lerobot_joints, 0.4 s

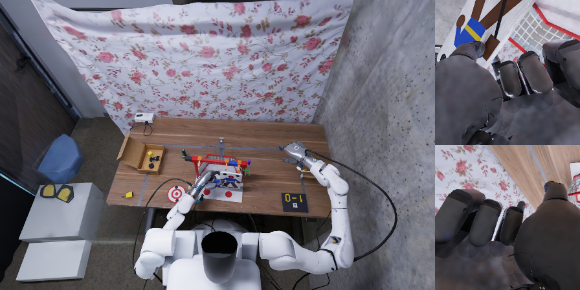R joints -71 -59 33 -107 -27 39 30, 517 -346 320, 40 13 -91, -86 -28 -42, 42, tips -43 -135 237, -42 -187 237, -13 -139 139, 5 -144 129, 24 -149 124. L joints 73 23 18 -104 16 -19 -3, 439 -22 159, 5 -96 -27, 99 7 -8, 5, tips -49 160 219, -50 173 220, -25 148 130, -6 152 122, 13 163 111. Camera -184 -19 1426, 56 3 -82, 3 -100 -1
{"right_j1.pos": -71.2, "right_j2.pos": -59.3, "right_j3.pos": 33.0, "right_j4.pos": -107.3, "right_j5.pos": -26.6, "right_j6.pos": 39.0, "right_j7.pos": 30.2, "right_grip.pos": 44, "right_thumb_x.pos": -43.2, "right_thumb_y.pos": -134.9, "right_thumb_z.pos": 237.1, "right_index_x.pos": -41.9, "right_index_y.pos": -186.7, "right_index_z.pos": 237.1, "right_middle_x.pos": -12.9, "right_middle_y.pos": -138.7, "right_middle_z.pos": 139.4, "right_ring_x.pos": 4.9, "right_ring_y.pos": -143.6, "right_ring_z.pos": 129.3, "right_little_x.pos": 24.0, "right_little_y.pos": -148.7, "right_little_z.pos": 123.8, "left_j1.pos": 72.7, "left_j2.pos": 22.5, "left_j3.pos": 17.6, "left_j4.pos": -103.7, "left_j5.pos": 15.6, "left_j6.pos": -19.1, "left_j7.pos": -2.7, "left_grip.pos": 5, "left_thumb_x.pos": -49.1, "left_thumb_y.pos": 160.3, "left_thumb_z.pos": 218.9, "left_index_x.pos": -50.0, "left_index_y.pos": 172.8, "left_index_z.pos": 220.4, "left_middle_x.pos": -24.9, "left_middle_y.pos": 147.8, "left_middle_z.pos": 130.1, "left_ring_x.pos": -5.6, "left_ring_y.pos": 151.8, "left_ring_z.pos": 121.9, "left_little_x.pos": 12.6, "left_little_y.pos": 162.6, "left_little_z.pos": 111.0}

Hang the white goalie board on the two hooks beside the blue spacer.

{"right_j1.pos": -71.2, "right_j2.pos": -59.3, "right_j3.pos": 33.0, "right_j4.pos": -107.4, "right_j5.pos": -26.8, "right_j6.pos": 39.0, "right_j7.pos": 30.0, "right_grip.pos": 48, "right_thumb_x.pos": -42.9, "right_thumb_y.pos": -135.8, "right_thumb_z.pos": 236.9, "right_index_x.pos": -41.9, "right_index_y.pos": -186.6, "right_index_z.pos": 237.1, "right_middle_x.pos": -12.9, "right_middle_y.pos": -138.7, "right_middle_z.pos": 139.4, "right_ring_x.pos": 4.9, "right_ring_y.pos": -143.6, "right_ring_z.pos": 129.3, "right_little_x.pos": 24.0, "right_little_y.pos": -148.7, "right_little_z.pos": 123.8, "left_j1.pos": 71.9, "left_j2.pos": 21.4, "left_j3.pos": 18.1, "left_j4.pos": -102.1, "left_j5.pos": 16.7, "left_j6.pos": -20.1, "left_j7.pos": -1.1, "left_grip.pos": 0, "left_thumb_x.pos": -49.1, "left_thumb_y.pos": 160.2, "left_thumb_z.pos": 218.9, "left_index_x.pos": -49.9, "left_index_y.pos": 172.6, "left_index_z.pos": 220.3, "left_middle_x.pos": -24.9, "left_middle_y.pos": 147.9, "left_middle_z.pos": 130.0, "left_ring_x.pos": -5.6, "left_ring_y.pos": 151.8, "left_ring_z.pos": 121.9, "left_little_x.pos": 12.6, "left_little_y.pos": 162.6, "left_little_z.pos": 111.0}
